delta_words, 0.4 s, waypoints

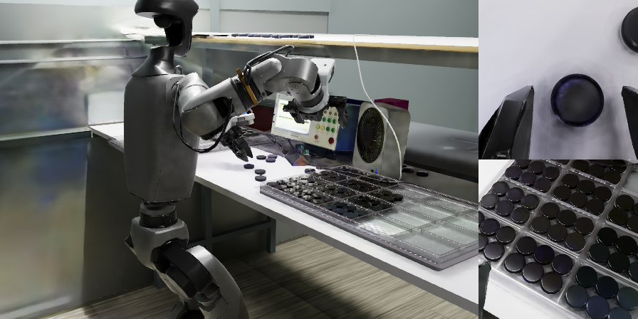R 166 182 991, 35 61 71, 89 2 -46, 82. L 24 357 1402, 63 75 -19, -28 -1 -96, 44. Camera 390, 0 25 97, 100 0 0

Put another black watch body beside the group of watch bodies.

R right 0 L right 1 down 25 near 1 tipaway 0 open 1
